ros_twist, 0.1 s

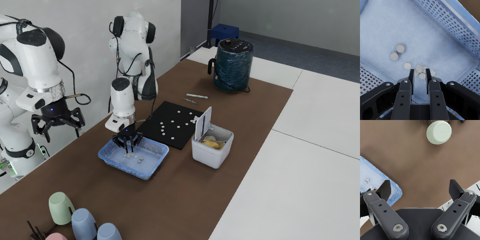R 430 -444 321, 0 0 -100, -66 -75 0, 88. L 449 -171 58, 0 0 -100, -72 -69 0, 20. Camera 1109 -836 943, -40 68 -62, 85 52 1

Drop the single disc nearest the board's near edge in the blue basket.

right_twist: {linear: {x: 0.000, y: 0.000, z: 0.000}, angular: {x: 0.00, y: 0.00, z: 0.00}}
right_gripper: {position: 0.088}
left_twist: {linear: {x: -0.004, y: 0.064, z: 0.120}, angular: {x: 0.00, y: 0.00, z: 0.00}}
left_gripper: {position: 0.033}
